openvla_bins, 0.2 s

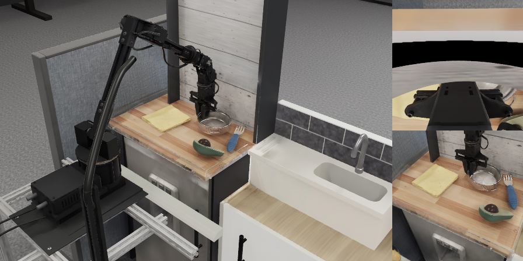R 19 -49 1286, -1 85 52, 73 37 -58, 6. Camera 657, 0 -85 -52

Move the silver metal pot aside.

128 127 128 129 129 128 131
